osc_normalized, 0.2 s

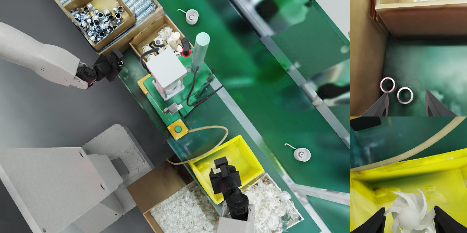R 475 -254 130, 16 47 -87, 95 -30 1, 51. L 396 346 46, 63 18 -76, 11 -98 -15, 39. Camera 397 -85 1117, 6 9 -99, 82 -58 -1

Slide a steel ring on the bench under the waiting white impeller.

[0.000, 0.000, 0.000, 0.000, 0.000, 0.000, 0.79, 0.015, 0.010, -0.078, -0.008, -0.002, 0.027, 0.11]
